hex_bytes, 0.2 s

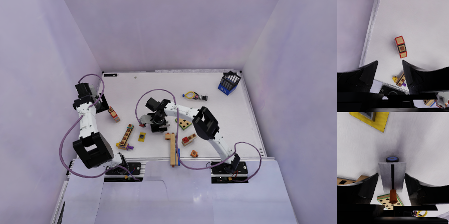R -74 934 445, -32 94 -8, -28 -1 96, 82. L -423 785 480, -24 83 51, 91 0 42, 74. Camera 953, -2 86 51, 100 2 0

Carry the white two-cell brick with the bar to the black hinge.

8217D67AE8307D38190008008008008008008001AA
